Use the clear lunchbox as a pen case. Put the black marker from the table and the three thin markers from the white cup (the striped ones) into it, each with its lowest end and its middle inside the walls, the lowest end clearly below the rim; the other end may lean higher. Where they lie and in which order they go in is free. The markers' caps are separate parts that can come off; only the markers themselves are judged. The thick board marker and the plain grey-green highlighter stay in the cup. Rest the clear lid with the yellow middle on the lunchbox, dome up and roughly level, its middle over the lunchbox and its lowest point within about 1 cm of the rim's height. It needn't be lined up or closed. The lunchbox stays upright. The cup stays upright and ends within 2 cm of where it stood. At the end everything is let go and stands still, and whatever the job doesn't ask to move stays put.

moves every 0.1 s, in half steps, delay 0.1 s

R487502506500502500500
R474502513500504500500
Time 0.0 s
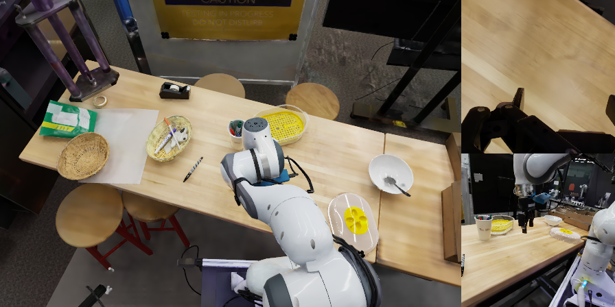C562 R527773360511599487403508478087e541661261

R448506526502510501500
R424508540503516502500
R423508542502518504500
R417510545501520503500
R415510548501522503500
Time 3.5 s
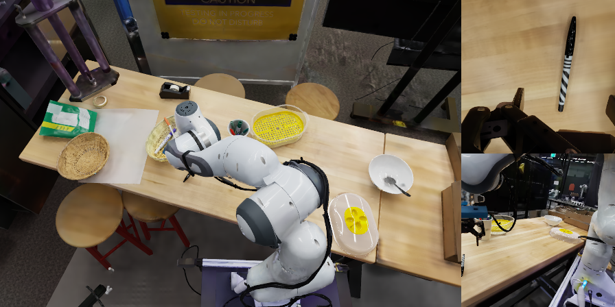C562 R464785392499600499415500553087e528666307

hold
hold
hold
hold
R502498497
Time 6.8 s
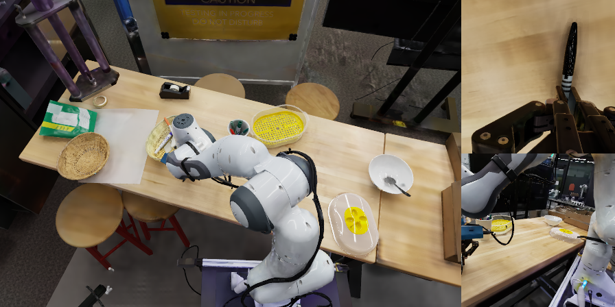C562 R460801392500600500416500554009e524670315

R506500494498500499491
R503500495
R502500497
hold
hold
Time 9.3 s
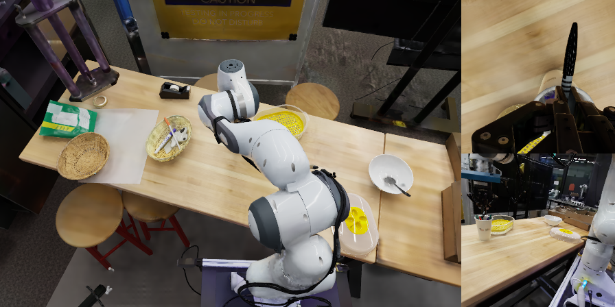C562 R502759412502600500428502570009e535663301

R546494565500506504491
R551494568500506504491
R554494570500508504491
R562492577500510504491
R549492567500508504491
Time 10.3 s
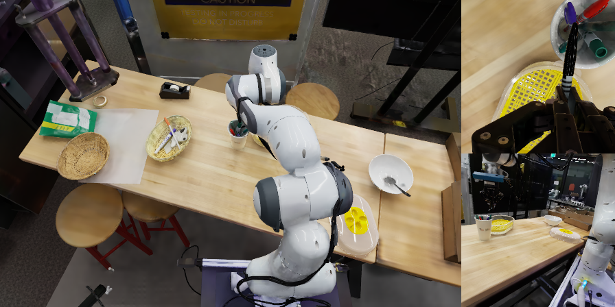C562 R526758427502600500442501581009e539666311

R555506573500518504491
R562510577500522504491
R562528577500526504491
R559546575500526504491
R550558570501526503491
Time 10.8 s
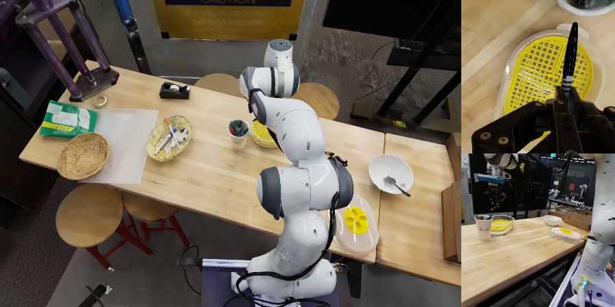C562 R539761435502600499452502588009e542669318

R539564566502524504491
R528562564504520505491
R521554560505518503491
R517544556505514503491
R512534551505512503491
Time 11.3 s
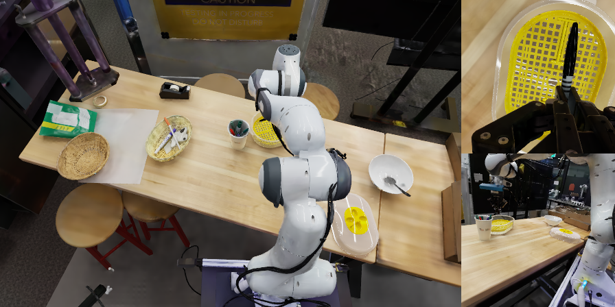C562 R546771439502600497462503593009e543674325

R510526547507510504491
R507520545507510504491
R506518542507508504491
R504518541505508503491
R504518541505506503491
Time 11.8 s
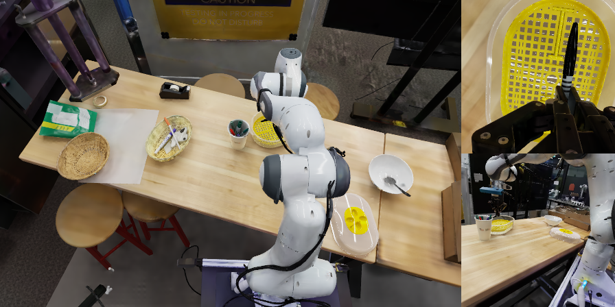C562 R549777441502600497468503595009e544676328

R504520541505506503491
R504516541507506504491
R501512539507504504491
R499506538507504504491
R498504536505504503491
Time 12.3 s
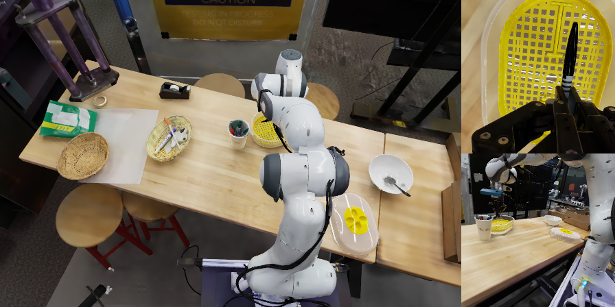C562 R550779442502600497470503595009e544677329

R498502536505502503491
R496502535505502503491
R498504531504502505491
R497504521
R498504512
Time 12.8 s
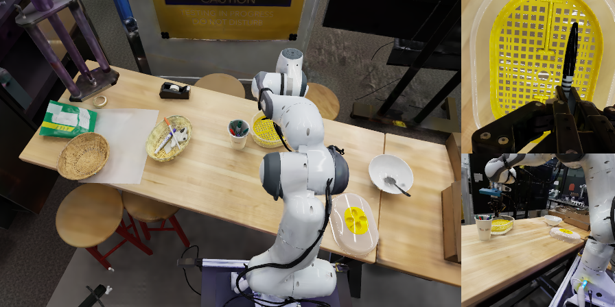C562 R550779446501600499471501596009e544678331

R497502505
R496498500
R497496498
R498496496
R500498496
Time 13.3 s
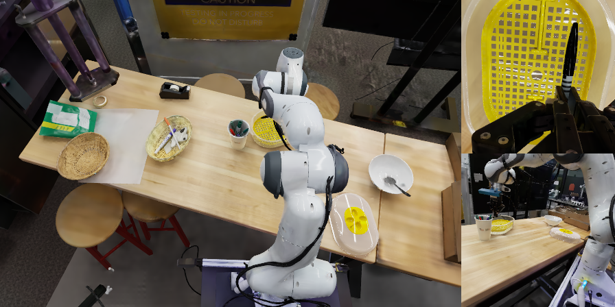C562 R550780447500600500471500596009e545680332

R501498494
R501498494
R501500494
R501500494
R499500493
R501510494
R503522495
R506548497
R511572501500502500491
R510584506
R510584506
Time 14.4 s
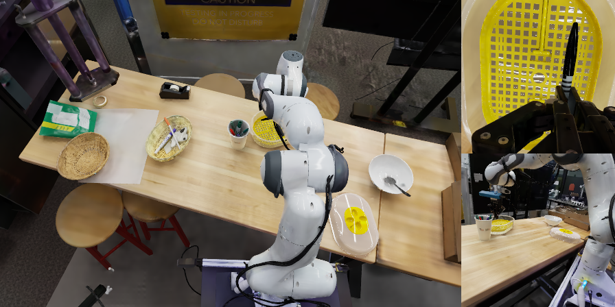C562 R551785447499600499472501596009e545681333

R508564507
R504544505
R502522504
R502510504
R501504503503500499515
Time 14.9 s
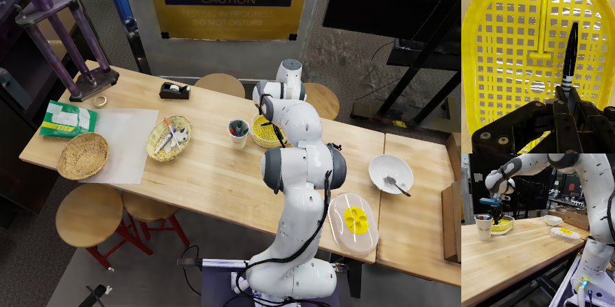C562 R551795447499600499472501596009e546684337

R502502501503500499515
R502488501501500498515
R502472501501500498506
R498436496501502498500
R492400493502504497500
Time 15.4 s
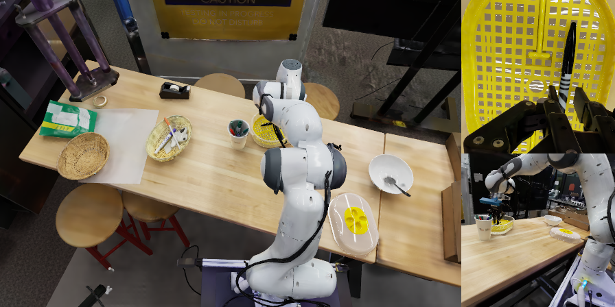C562 R551794448499600500472500596025e546683336

R470378476501512494512
R449370460500520488512
R424380440501530482509
R412396424499538477500
R412412416498544471500
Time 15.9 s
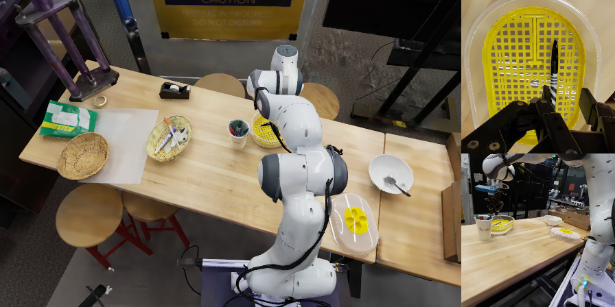C562 R543773446502600502482499598037e542677328

R420420411499548469500
R432434417497548468500
R442446423497550468500
R453464434497550468500
R460480445496548470500
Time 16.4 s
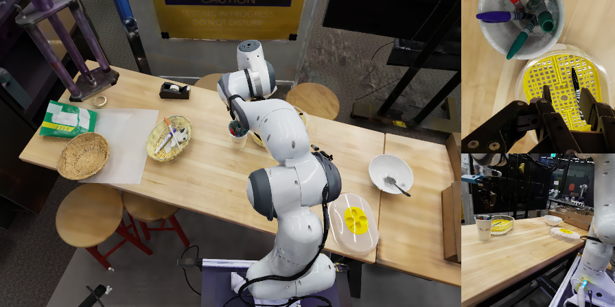C562 R525760433517598497510501599037e535670319

R477488464498536476500
R483490474497534477500
R485490482496532479500
R484490488496532479500
R489492499498524483500
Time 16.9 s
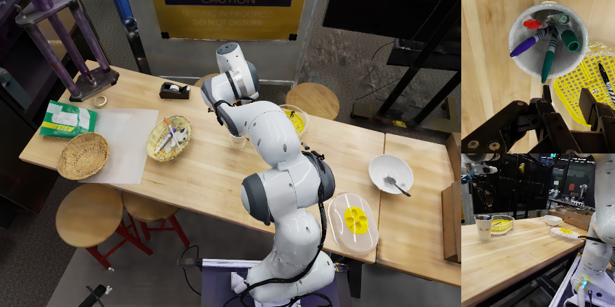C562 R518758424527596489532502595037e532670317

R489496503498522483500
R493496505497520485500
R491494504496520484500
R491494504496520484500
R492494507497516485500
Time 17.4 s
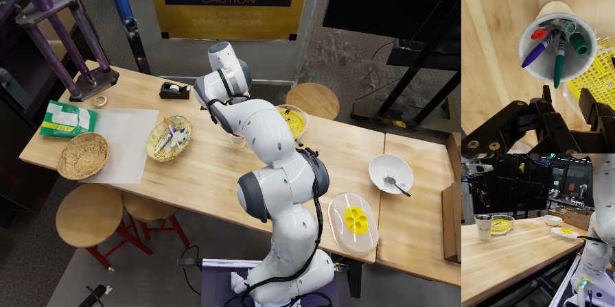C562 R515758421530594482544502590037e529672320

R493496508497516485500
R493496508497516485500
R497494510498512487500
R500494512500508488500
R502494513500504491500
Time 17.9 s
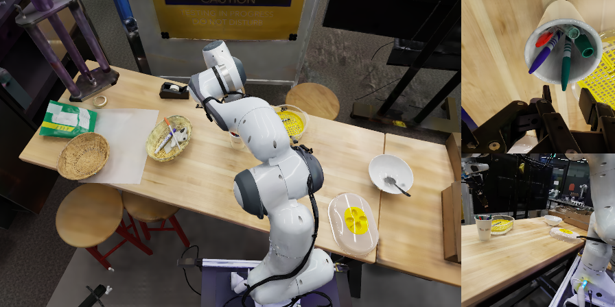C562 R513758420533592478551503586037e528674323

R505494512500504491500
R505494512502504492500
R505496512502502492500
R502496508501502494500
R501498505
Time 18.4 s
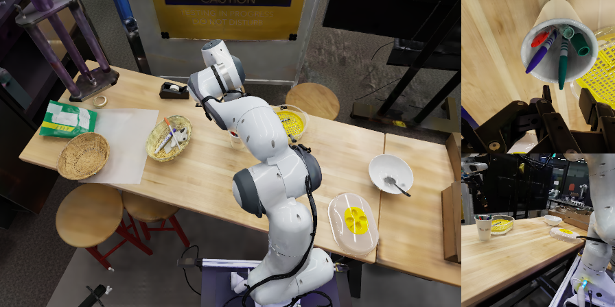C562 R513757421534591477553501585037e527675324

hold
hold
hold
hold
hold
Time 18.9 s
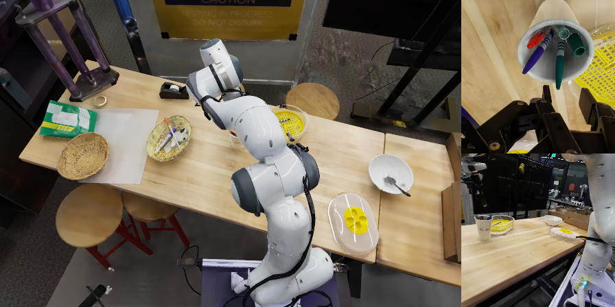C562 R513757422536591477554500584037e526676325

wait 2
R502508497500502500485
R503518495500504500485
R509534489500506500488
R513550485500508500500
R516556484500506500500
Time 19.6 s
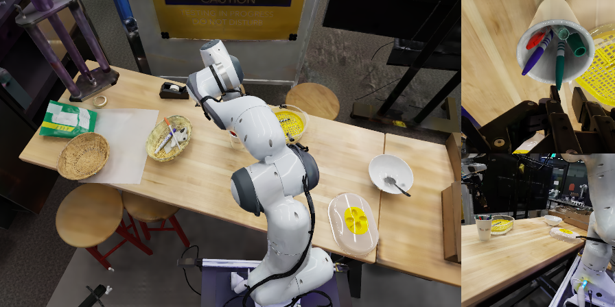C562 R514759421536590476555500583021e526676325

R515554486
R510542490
R508530491
R506518494504500505500
R503512495504500505500
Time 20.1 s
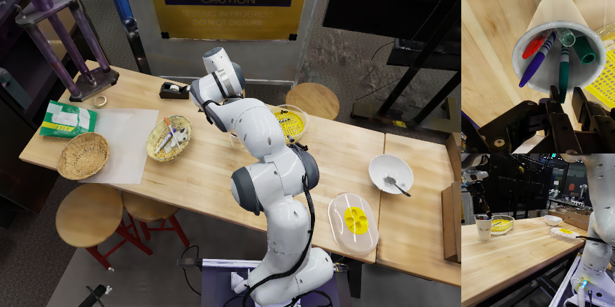C562 R516765420537589474557500582021e526677326

R502510497504500505500
R500508496504500505500
R501508494
R501508494
R502506492
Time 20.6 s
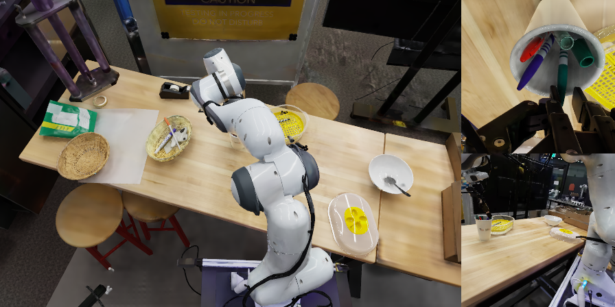C562 R516766420536590475557500582021e526676326

R502500492
R500498491501502503479
R499500493499502502479
R498500496499500502482
R496502500499500502488
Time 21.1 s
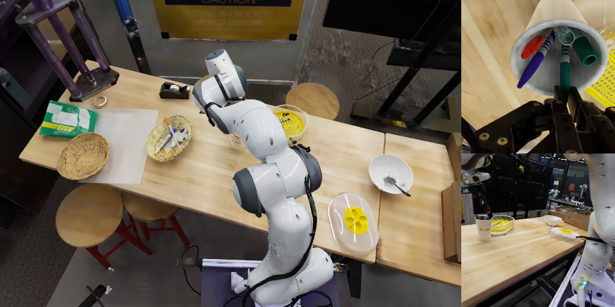C562 R517767419535590476557499582012e527675324

R496502500499500502488
R497502501499500502488
hold
hold
hold
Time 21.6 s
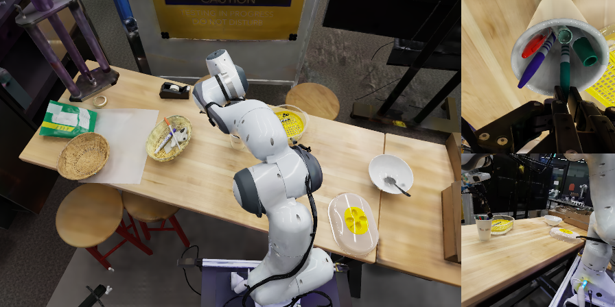C562 R517767419535591476557500582012e527675324

hold
R498490499
R502480497
R509450489
R519422483
R526386475
R531362474
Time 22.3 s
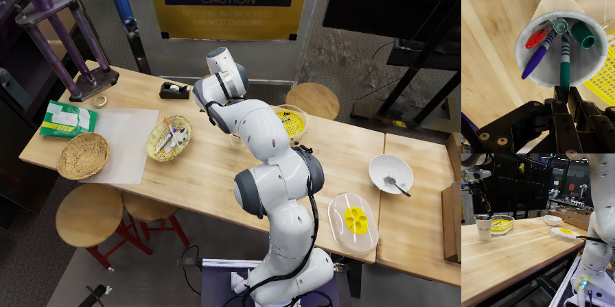C562 R517762418534591476558500582012e528673322

R533342475
R533334478
R543354490501492503490
R554376503503488506490
R573424521506480513490
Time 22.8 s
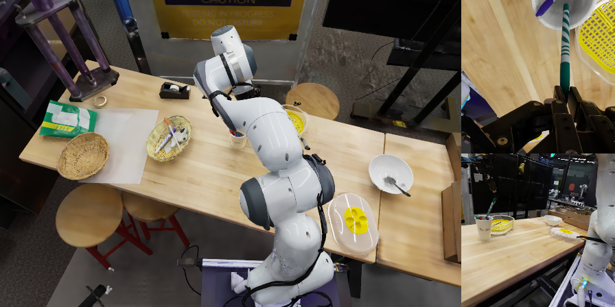C562 R522736413533592478557500582012e531668314

R587462533510474519490
R573488533509478517490
R572518532510476519490
R569538528510474522490
R562544524510474522490
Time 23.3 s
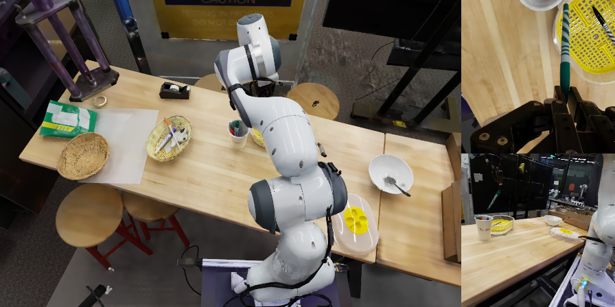C562 R534730419524596487547500588012e536666310

R564554521509474524490
R561558519508472526490
R557558517509472524490
R559562518510470527490
R558564519509468528490
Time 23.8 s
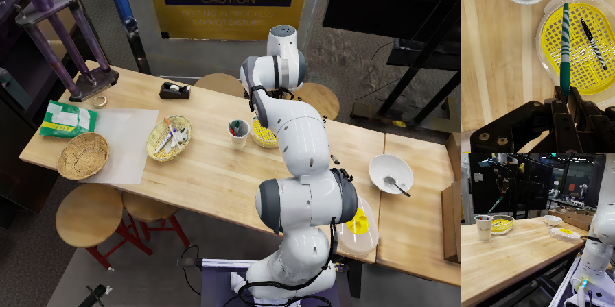C562 R545742425509600496534501594012e540665308

R549554514508472526490
R552554518507470527490
R552560525508466530490
R541548526506472522490
R546554528505470524490
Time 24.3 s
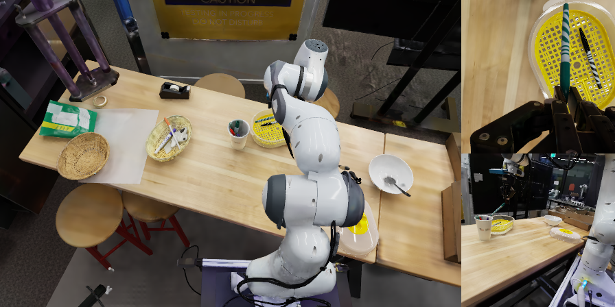C562 R552751427491600501519501598012e544665308

R544556532505466528490
R546558536504462534490
R554558538501460535490
R545542535500468525490
R537536535497468526490
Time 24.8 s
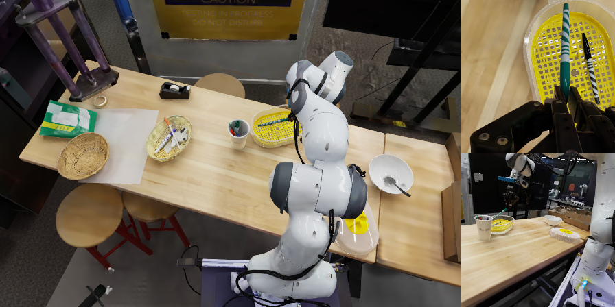C562 R560763429469595501501499600012e549669317

R528530532495468525490
R524524530496470523490
R525524528495472520490
R522522526494474519490
R518520524495476518490
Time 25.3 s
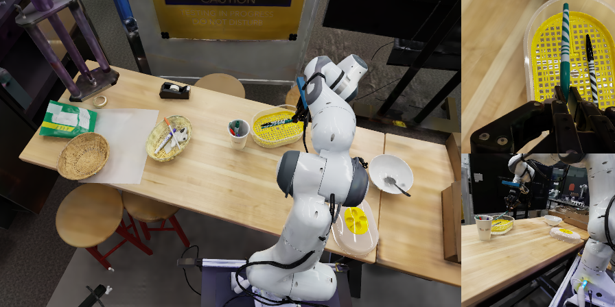C562 R565768432455589495487499599012e555677327

R517518523496478516490
R516518521495480513490
R515516518496480511490
R516516516496480511490
R513512514497484510490
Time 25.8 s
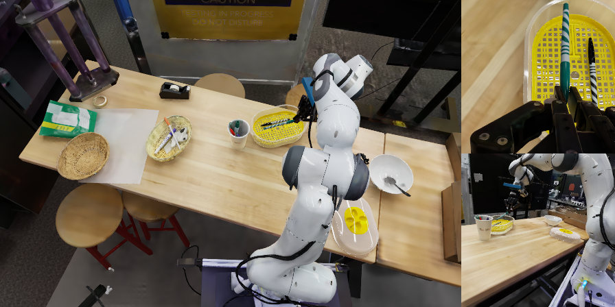C562 R567771434447584489479500598012e559684334

R511510513497486505490
R508506509496490502490
R505502507497490501490
R504502505497492501490
R505502503497492501490
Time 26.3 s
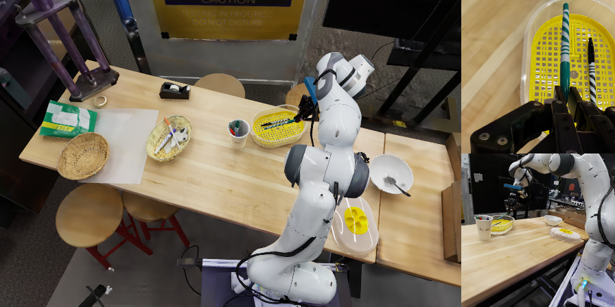C562 R567773435445582487475499597012e562688337

R507502504498494499490
R509502505
R507500504
R506498501
R505498499
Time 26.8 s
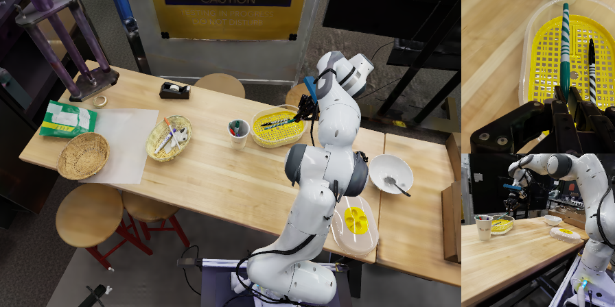C562 R568773436444581484473500596012e562691339

R505498496
R503500495
R500500496
R500500496
R498500496
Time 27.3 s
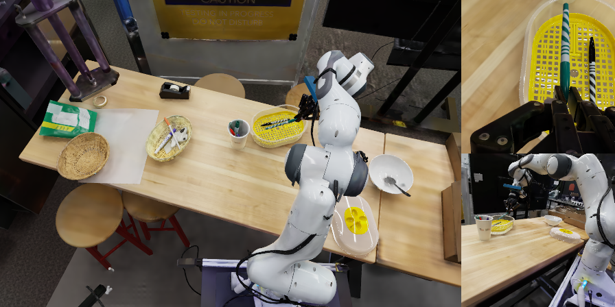C562 R568773436445582484472500596012e563691339

R498500496
R498500496
R498500496
R498512496
R497524498
R497550498
R497574501
R500584504
R500584504503498499490
R501566507
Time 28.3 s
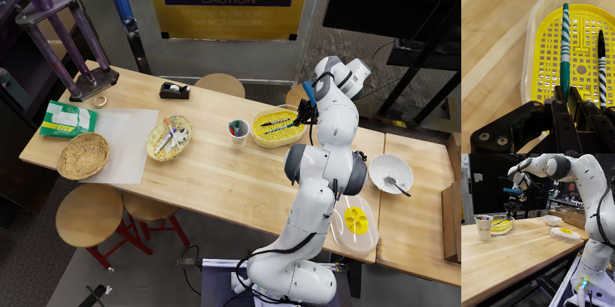C562 R568781434445582483472502596012e563693341

R500546509
R500526509
R499514511
R499506511504502498514
R497504510503502499513
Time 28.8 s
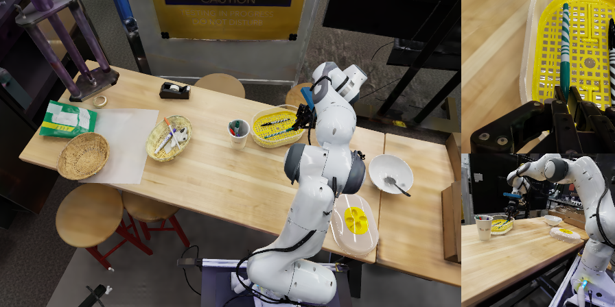C562 R568788434445582482471502596012e563695342

R498490508503502499513
R498474508
R482444503504498498500
R464416498504492498500
R441412490504484498511
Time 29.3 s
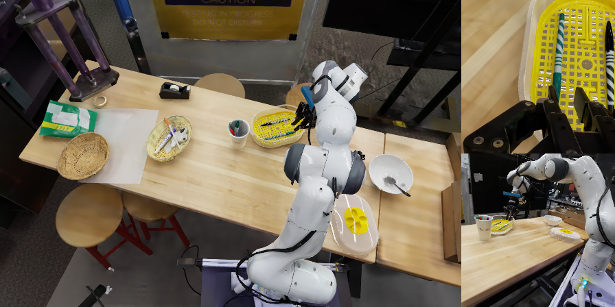C562 R568785435445582482470501595025e562694342

R424420484502480497511
R413436478503476495509
R409452474500474496500
R408460468500470496500
R409462466502470497500
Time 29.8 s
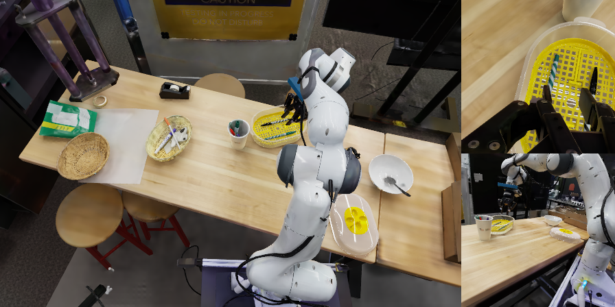C562 R554771433451584476456500590036e556688338

R435474472504478498500
R436472471504476498500
R434468467504470498500
R431466468504468498500
R419462468504464498500
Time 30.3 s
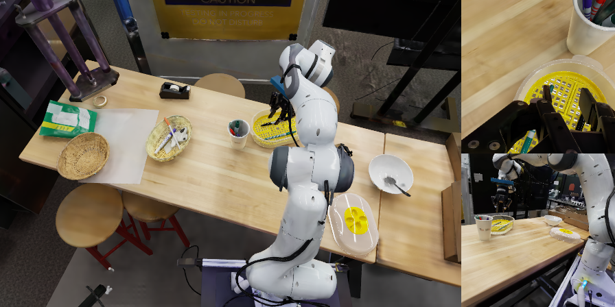C562 R541766429458585468441501581036e550684336

R415460468506460497500
R432468473505466499500
R433470476506462497500
R433472476506456497500
R431478477506450497500
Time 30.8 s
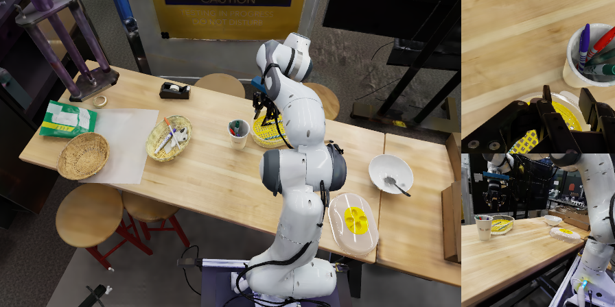C562 R527760424468587462424501565036e544682334

R429482480506450497500
R449488489505462499500
R457492494507464499500
R468494496506466501500
R470494497506466501500
